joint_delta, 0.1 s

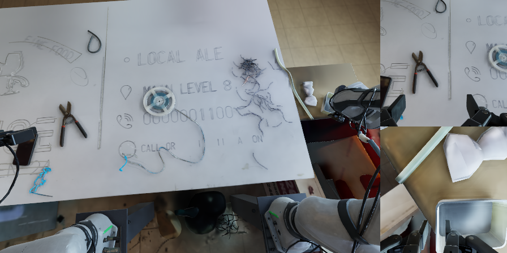R joints -38 27 0 -129 4 164 -104, 457 -774 28, 13 -7 -99, 87 -47 15, 29. L joints 7 -64 4 -162 -1 128 10, 354 479 405, 52 1 -86, 1 -100 0, 89. Camera 169 -7 930, 29 -2 -96, -8 -100 0

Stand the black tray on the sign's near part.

R501513500506500507501501
